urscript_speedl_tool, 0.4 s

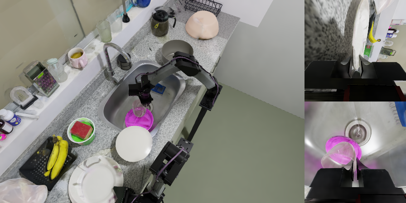R -43 1109 629, -11 97 20, 93 3 37, 6. L -172 1038 110, -92 36 15, -34 -93 15, 21. Camera 1223, 0 86 51, 100 0 0

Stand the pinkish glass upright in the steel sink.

speedl(in_tool([0.129, 0.025, 0.028, -0.18, -0.02, 0.53]), a=5) # right
rq_move(255) # right
speedl(in_tool([0.002, 0.000, -0.002, 0.00, 0.00, -0.01]), a=5) # left
rq_move(196) # left
